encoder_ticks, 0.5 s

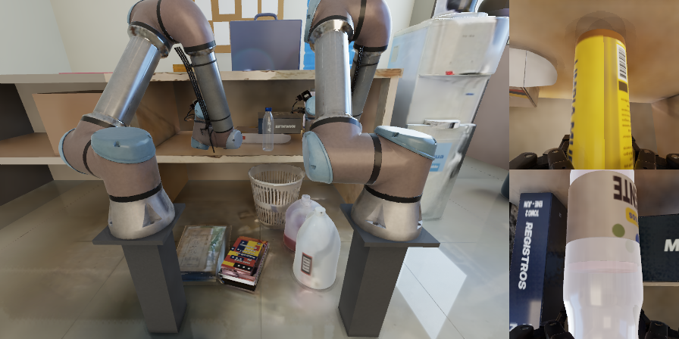R joints 84 -51 117 -235 -94 1, 714 -265 175, 96 -17 -20, 17 98 0, 68. L joints 63 -51 122 -228 -55 -13, 695 273 130, 94 17 -31, -18 98 0, 58. Camera -461 3 333, 92 3 -38, 2 -100 -1
3004,1472,3381,-621,982,2062,68,2766,1469,3438,-548,1421,1900,58

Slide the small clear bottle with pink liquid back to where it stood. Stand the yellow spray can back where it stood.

3006,1466,3390,-626,980,2062,27,2758,1466,3446,-551,1428,1896,19
